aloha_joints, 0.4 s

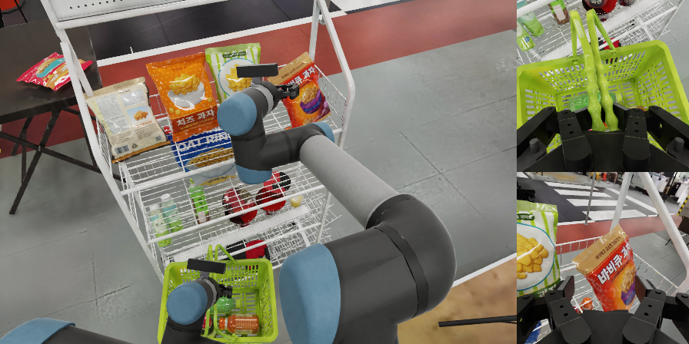R joints -183 -50 71 -171 -127 4, 857 -306 1088, 67 -63 -40, -59 -77 23, 70. L joints -217 -51 123 -189 -86 -6, 563 5 701, 41 -23 -88, -50 -86 0, 0. Camera 160 24 1656, 60 -23 -77, -37 -93 -1
[-3.795, -0.897, 2.138, -3.298, -1.508, -0.113, 0.00, -3.188, -0.879, 1.242, -2.986, -2.212, 0.077, 0.83]

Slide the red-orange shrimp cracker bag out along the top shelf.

[-3.795, -0.897, 2.138, -3.298, -1.508, -0.113, 0.00, -3.169, -0.855, 1.230, -2.992, -2.281, 0.107, 0.83]
